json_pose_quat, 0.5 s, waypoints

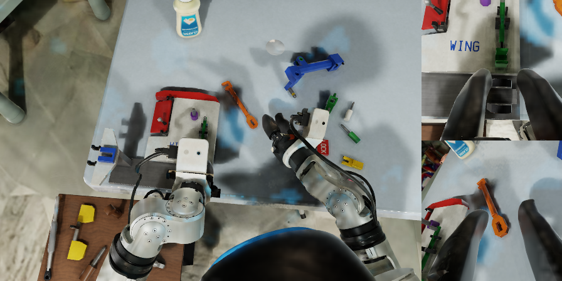R 329 -170 48, 92 11 -39, -15 -80 -58, 36. L 284 1 67, 61 -30 -73, -41 -91 2, 22. Camera 111 33 661, 33 -11 -94, -32 -95 0
{"right": {"position": [0.329, -0.170, 0.048], "rotation": [0.215, -0.801, 0.229, -0.510], "gripper": 0.036}, "left": {"position": [0.284, 0.001, 0.067], "rotation": [0.086, 0.910, -0.193, 0.356], "gripper": 0.022}}

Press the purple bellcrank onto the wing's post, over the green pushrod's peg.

{"right": {"position": [0.198, -0.222, 0.043], "rotation": [-0.120, -0.802, 0.185, -0.555]}, "left": {"gripper": 0.021}}
